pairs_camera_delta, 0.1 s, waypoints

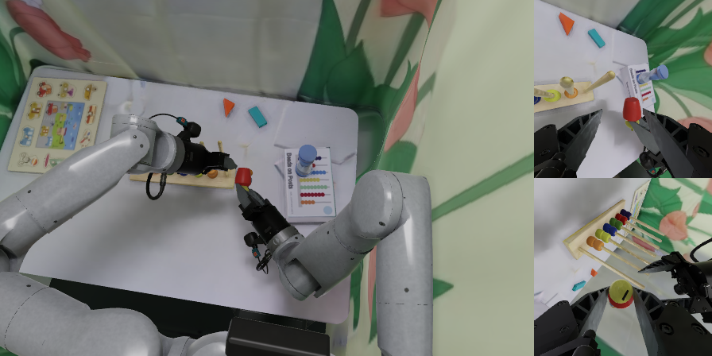R -57 23 975, -57 -71 41, -46 -13 -88, 31. L -99 -21 948, 56 14 81, 82 3 -57, 60. Camera 1092, 0 -32 -95

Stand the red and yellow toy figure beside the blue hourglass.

R: position x=+9 y=+0 z=-1 rotation rx=-3.0 ry=-1.2 rz=+1.3 grip=-31 | L: position x=-11 y=-3 z=-18 rotation rx=+0.3 ry=+0.0 rz=+0.2 grip=+1
